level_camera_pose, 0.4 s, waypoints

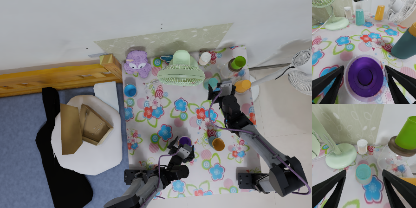R 248 924 166, -16 51 85, 98 0 18, 77. L 83 985 -135, 43 51 75, 87 1 -50, 89. Camera 1057, -7 99 7, 100 7 0
R562731292484551585598500518077 L521746216543551575587501450089

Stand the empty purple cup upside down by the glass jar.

R562729290485551585598500517077 L522746216543551574586501449089
